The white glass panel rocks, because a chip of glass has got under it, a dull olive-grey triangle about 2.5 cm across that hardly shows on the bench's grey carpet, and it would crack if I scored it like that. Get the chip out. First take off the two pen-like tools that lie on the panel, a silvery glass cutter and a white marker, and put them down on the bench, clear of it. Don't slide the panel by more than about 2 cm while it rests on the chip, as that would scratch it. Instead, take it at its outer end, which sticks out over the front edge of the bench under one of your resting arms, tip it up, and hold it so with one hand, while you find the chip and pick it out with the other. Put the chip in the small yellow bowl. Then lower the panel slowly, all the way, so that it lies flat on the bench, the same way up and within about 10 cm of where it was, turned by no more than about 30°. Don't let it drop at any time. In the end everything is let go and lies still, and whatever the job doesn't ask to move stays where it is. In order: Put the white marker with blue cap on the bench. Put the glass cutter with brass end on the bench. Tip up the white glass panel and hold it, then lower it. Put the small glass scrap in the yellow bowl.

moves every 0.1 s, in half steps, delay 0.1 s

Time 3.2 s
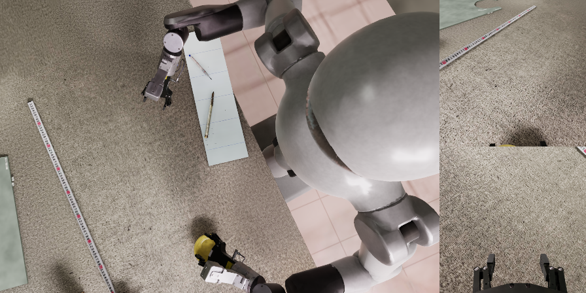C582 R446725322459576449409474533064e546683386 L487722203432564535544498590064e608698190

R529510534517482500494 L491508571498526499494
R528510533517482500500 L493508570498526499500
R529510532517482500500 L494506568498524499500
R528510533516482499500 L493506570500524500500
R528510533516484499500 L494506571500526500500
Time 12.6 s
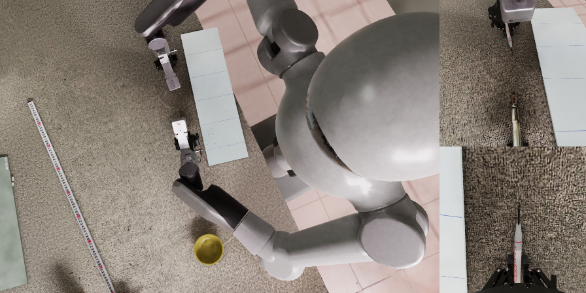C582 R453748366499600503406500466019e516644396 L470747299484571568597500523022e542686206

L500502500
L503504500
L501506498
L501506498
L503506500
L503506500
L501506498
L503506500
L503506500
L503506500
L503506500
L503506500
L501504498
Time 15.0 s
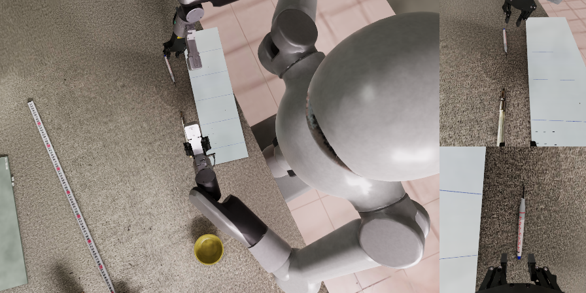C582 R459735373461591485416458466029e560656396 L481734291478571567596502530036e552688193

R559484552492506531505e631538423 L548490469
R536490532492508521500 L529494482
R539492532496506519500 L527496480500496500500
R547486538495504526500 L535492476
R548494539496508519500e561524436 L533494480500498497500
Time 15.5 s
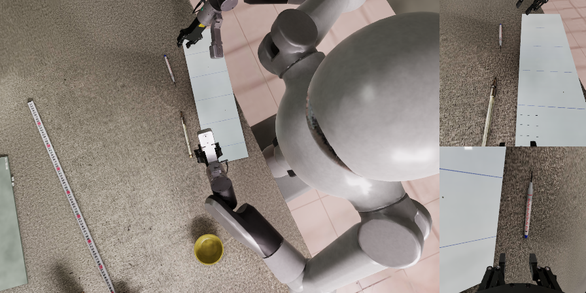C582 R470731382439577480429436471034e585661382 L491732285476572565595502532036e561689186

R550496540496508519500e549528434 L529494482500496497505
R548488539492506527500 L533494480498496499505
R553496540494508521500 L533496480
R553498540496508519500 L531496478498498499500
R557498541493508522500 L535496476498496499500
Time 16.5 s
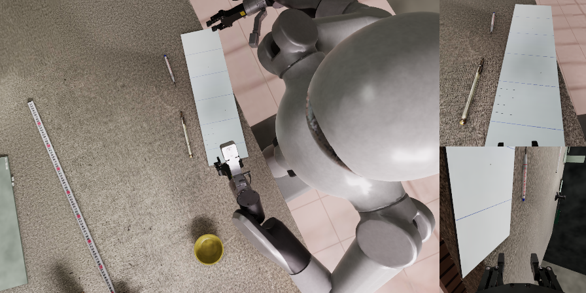C582 R497730400412543482459410486038e601666360 L507730274474574562593501538041e577687176

R540544523493510522500e486512515 L536496479498496499505
R537550520493510520500e481508526 L531496478
R529550512496504512500 L526496485500498497500
R516540509497504510500 L520496487
R506534505497504508500 L517498490498498499500
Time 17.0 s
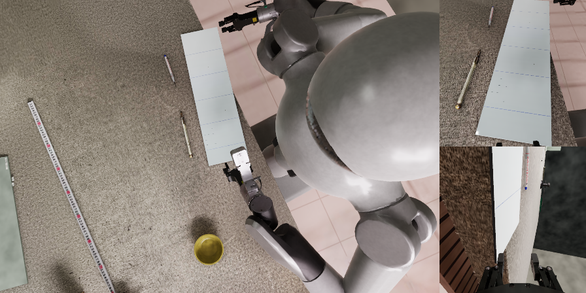C582 R506739405404526486475404493038e598670363 L515729269474576560592500540045e585685172

R505526504498504506500 L513498492
R503522502500502507500e484506518 L511498496e503486490
R503518502e484500521 L506498495e501486488
R504516501499500502500 L504496495
R505512504 L505496496
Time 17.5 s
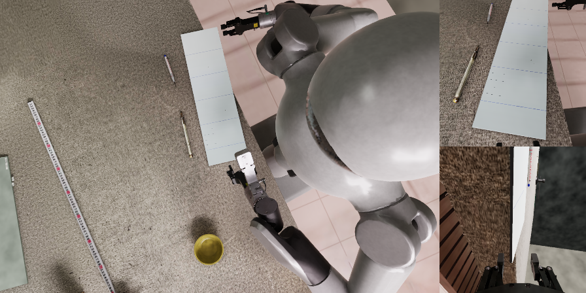C582 R507745406403520488480402496038e594674365 L517729267474576559591500541045e587683170

R502514501500500503500 L505496496500498500500
R500512503501502506500 L507498498
R500510500 L506498499
R498506499e496498509 Le495492494
Re497494510 Le494492495
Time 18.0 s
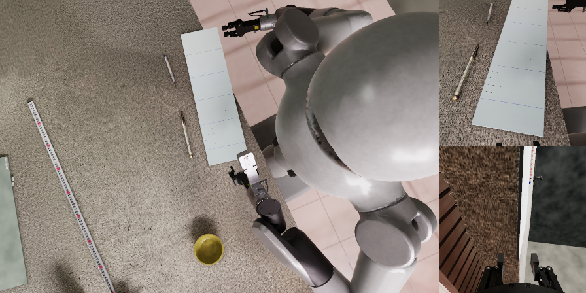C582 R508747406402517490483401497038e592677365 L519728267473576559591500542045e588682170

hold
hold
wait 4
R480502497497500508500
R458506496496500515500
R452506491498498513500
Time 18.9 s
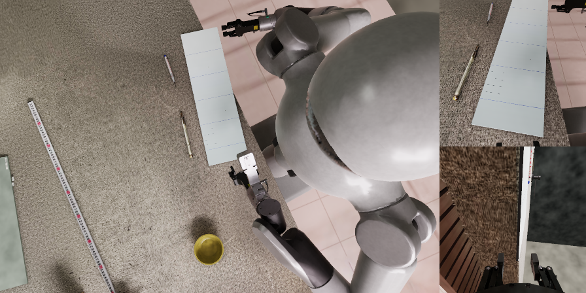C582 R506748406401514490486401497038e590677367 L519728267473576559591500542045e588681169

R459504492498498509500
R469502494
R474502495
R480500497
R482498497
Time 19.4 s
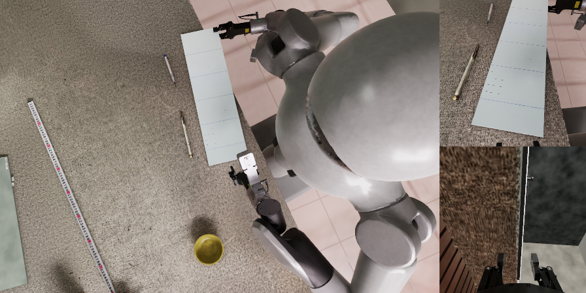C582 R498749405401509489491400498038e585682368 L519728267473576559591500542045e588681169

R488498499500500500462
R494498498500500500462
R498498499500500500475
R500500500500500500494
R500504500498500499495
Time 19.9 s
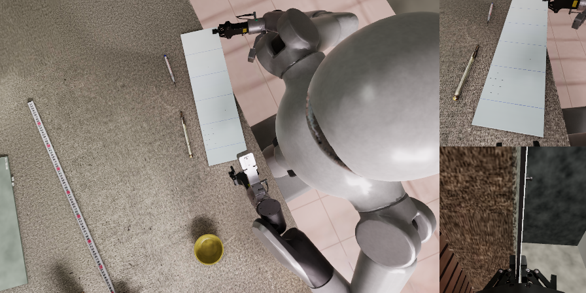C582 R496748405401508489492400498006e585682368 L519728267473576559591500542045e588681169

R501504498498500499495
R500492500501500498495
R500480500
R501466498505500494495
R500458497505500486496
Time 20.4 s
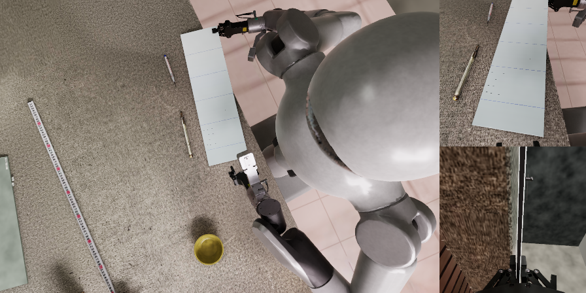C582 R496746405401510489490401497005e588679367 L519728267473576559591500542045e588681169

R497446498508500479496
R494438498512500471496
R490438497511500468496e546406505
R488442496510500470496e533408512
R485450494510498467496
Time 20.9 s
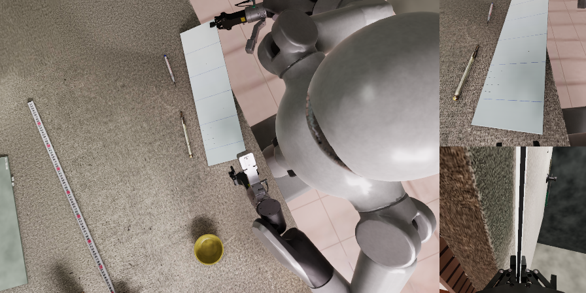C582 R494735404407535492465407491005e599664366 L519728267473576559591500542045e588681169

R480452493510498467496
R476452492510498467496
R472452491510498467496e501466508
R467454490510498467496e495482514
R463454490510498470496
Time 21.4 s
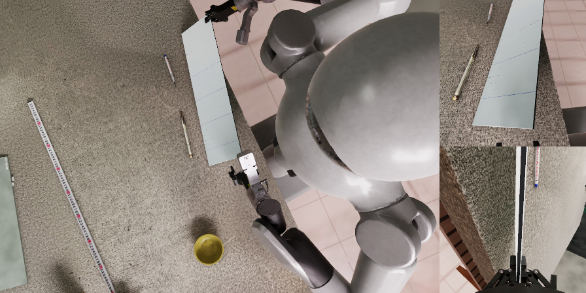C582 R490726403424565496436424486005e600648370 L519728267473576559591500542045e588681169

R460458487510498470496
R460462487510498467496e461486548
R457466488510496467496e450506553
R450464487509496472496
R452470487508498473496
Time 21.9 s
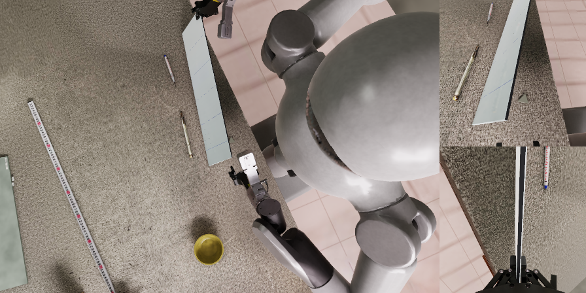C582 R483719401448585502416449482005e592644380 L519728267473576559591500542045e588681169

R460478487506498475496e433516549
R466482489504496481496e442536537
R470484493502496494496
R476488495504498495496
R482492497504500491496e468532513
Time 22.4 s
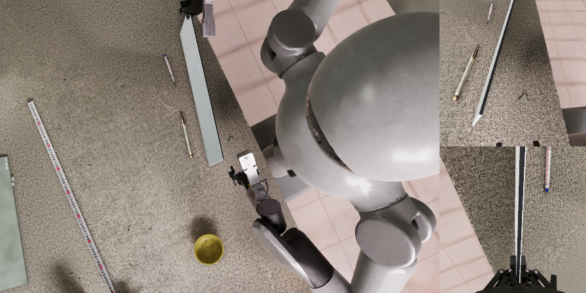C582 R476715399465593505408467479005e578646391 L519728267473576559591500542045e588681169

R481490496503500492496e465534514
R476490495501500496496
R481490496502498491496
R481490496502500491496
R482492497502500494496
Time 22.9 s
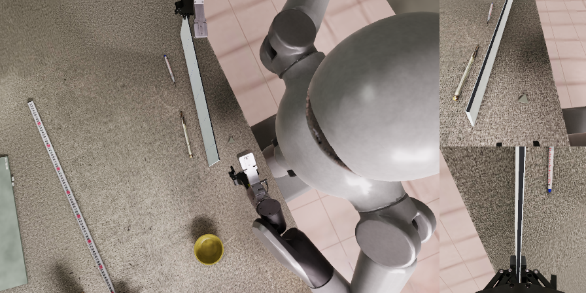C582 R473714399474596508405476479005e570649395 L519728267473576559591500542045e588681169

R488494499
R494494501
R496496502
R496496502
R497496500
R499496502
R499496502
R497496500
R497496500
R497496500
R497496500
R497496500
R496496502
R499496502
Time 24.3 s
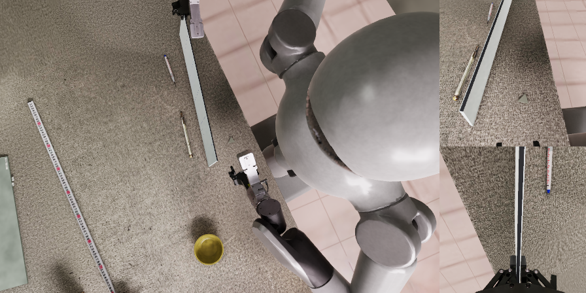C582 R471714398476597508405478478005e566648396 L519728267473576559591500542045e588682169

hold
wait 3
L492516524498494496500
L481532548499488492500
L492526547503492492500
L498520543499492494500
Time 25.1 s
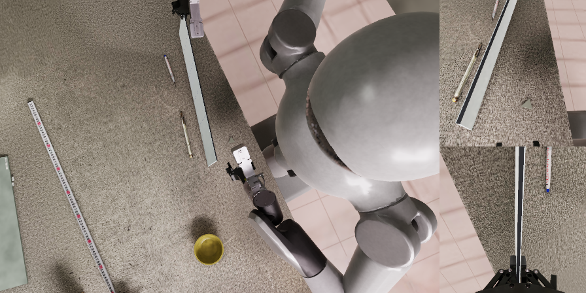C582 R471713398476597508405478479005e566648396 L516732272472578557589498546045e584687175

L497520540495488494500
L500514547496490495500
L500512533498492496500e486524535
L504508528497494498500e468500509
L504506521493496500500
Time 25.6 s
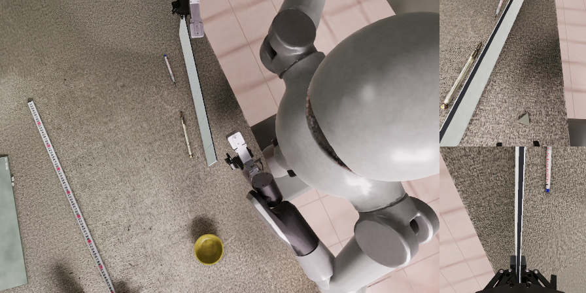C582 R471713398476597508405478479005e567648396 L515736280470580552584496554045e580695185

L502502517492496501500
L502504514494496501500
L502504514496498499500
L504504515496498499500e470494507
L500502513494498501500
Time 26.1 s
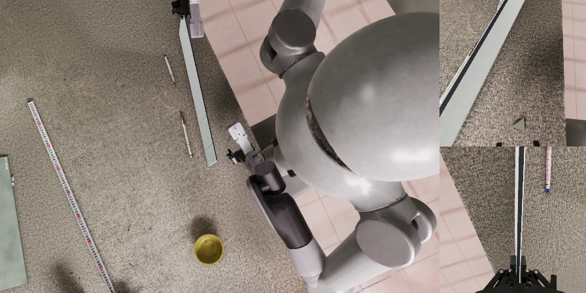C582 R471713398476597508405478479005e567648396 L516736284469583546582499558045e573694186

L502502511
L504502508
L505504504e489496502
Le488496499
hold
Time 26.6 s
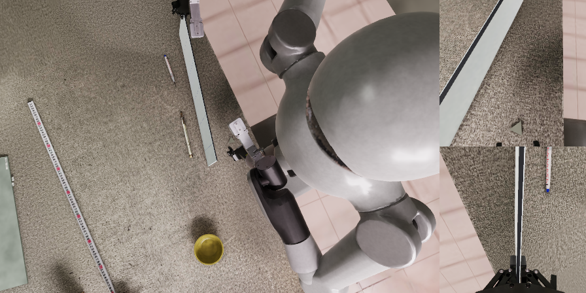C582 R471713398476597508405478479005e567648396 L517737286468584545581500558045e569694187

hold
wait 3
L489520514
L481542528
L482542527
L487532520e460488510
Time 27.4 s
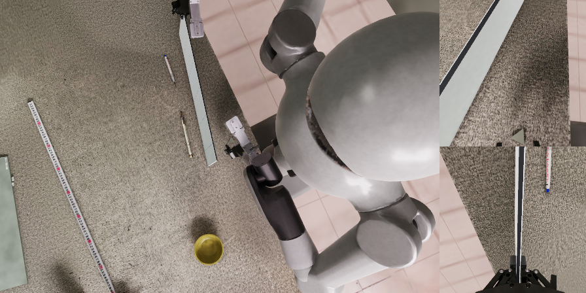C582 R471713398476597508405478479005e567648396 L514742289468584544581500559045e566694189

L489522514e459482502
L488518509
L494514508
L497510508
L498504506500500500460e477488500
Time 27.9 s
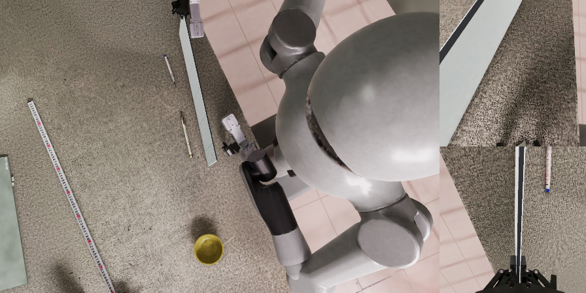C582 R471713398476597508405478479005e567648396 L512748292468584544581500559045e560691190

L498500503500500500460e478486499
L497500500497500500467
L499500502500500500479
L503500502500500500479
L500500500500500500479
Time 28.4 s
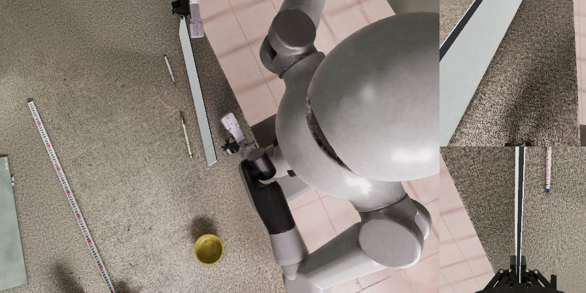C582 R471713398476597508405478479005e567648396 L512748293468584544581500559021e558690190

L503488502
L502476501
L504458498
L506446495e481478486
L504464498e480478487
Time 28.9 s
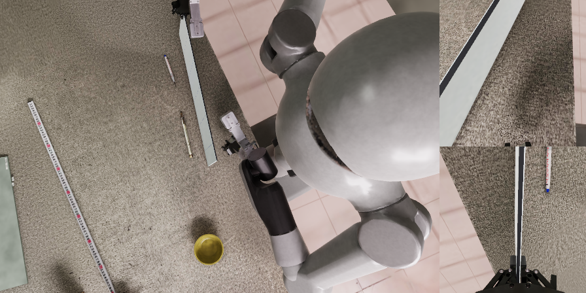C582 R471713398476597508405478479005e567648396 L513742292469584544581499559021e558690190

L495486496
hold
hold
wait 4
L502500471500496497490
L502500441502492494490
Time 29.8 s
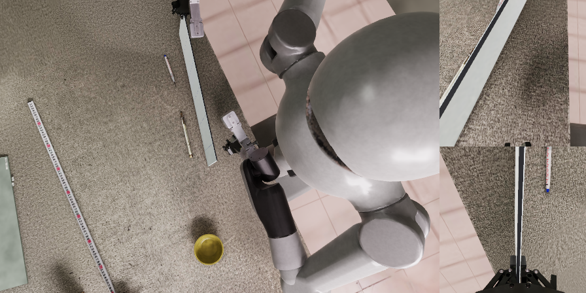C582 R471713398476597508405478479005e567648396 L513739291468584544581500559021e556686187

L499500424503488492490e522454434
L496500452501492496490e502460457
L494500451498494496490
L499498439499492494490
L493498422500488493490
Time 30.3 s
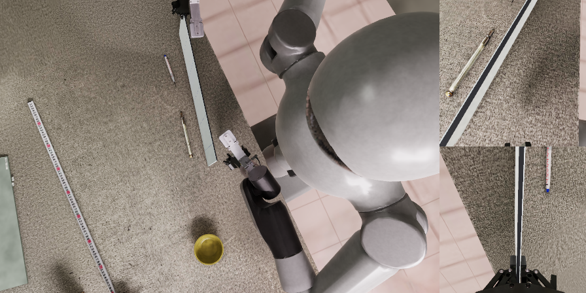C582 R471713398476597508405478479005e567648396 L513739277470585543576494565021e560679176

L495498454501492496490
L490496453500492497490e512464471
L491492443501490496490e519456464
L482492421498488496490
L490494453500492497490
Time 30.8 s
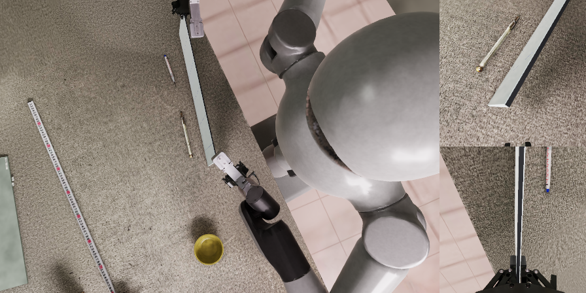C582 R471713398476597508405478479005e567648396 L511739262471586541570490571021e567670167

L488492453500492500490
L488488443501490498490
L479488424498486499490
L486492455498492499490
L488490453497490500490
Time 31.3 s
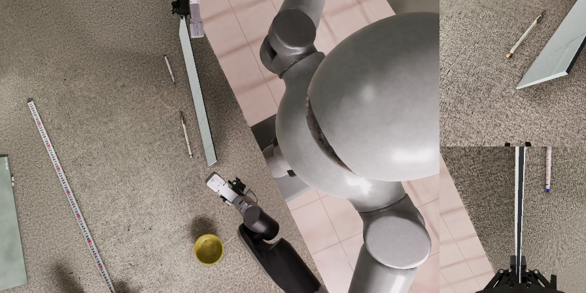C582 R471713398476597508405478479005e567648396 L509737248469587538564489576021e575664161

L487486440500488500490
L485484426499486502490
L488490453497492500490
L489490454497492500490
L489486439499488502490
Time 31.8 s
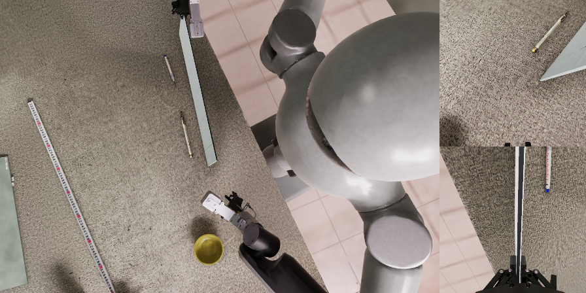C582 R471713398476597508405478479005e567648396 L506734236466587535557490581021e582658158

L485484424498484503490
L489490452498490503490
L490492453498490503490
L490488440498488503490
L486486422496484505490
